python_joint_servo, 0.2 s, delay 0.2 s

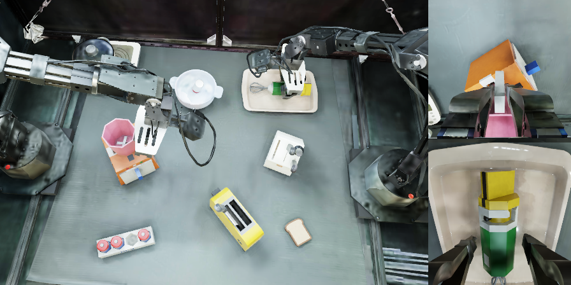R joints -48 16 22 5 48 -54, 275 -205 26, 0 8 -100, -100 -5 -1, 53. L joints 3 6 12 1 84 4, 27 150 144, 1 21 -98, -100 3 0, 12. Camera -305 -25 877, 41 1 -91, 7 -100 2
right.servo_j([-0.843, 0.272, 0.390, 0.090, 0.842, -0.939])
right.gripper.move(0.053)
left.servo_j([0.057, 0.112, 0.202, 0.014, 1.469, 0.078])
left.gripper.move(0.012)

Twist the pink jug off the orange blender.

right.gripper.move(0.054)
left.servo_j([0.154, 0.110, 0.195, -0.033, 1.469, -0.137])
left.gripper.move(0.000)
